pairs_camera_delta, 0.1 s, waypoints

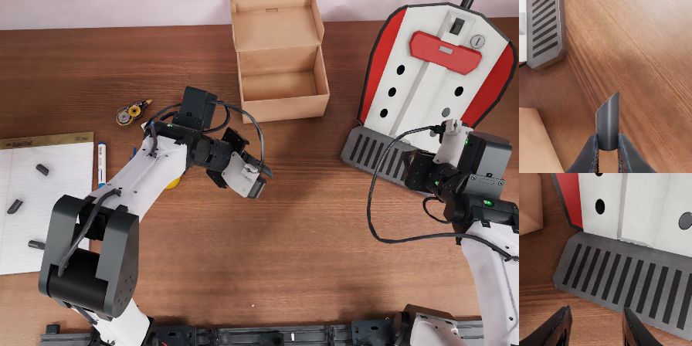R 298 -26 824, -14 -37 92, 96 18 22, 33. L -2 -12 864, 72 19 66, -46 85 26, 12. Camera 913, 0 -35 -94

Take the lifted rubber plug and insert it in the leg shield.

R: position x=-68 y=+26 z=-41 rotation rx=-2.1 ry=-15.3 rz=-7.0 grip=+1 | L: position x=+40 y=-1 z=-21 rotation rx=+6.7 ry=+12.8 rz=+0.4 grip=-8
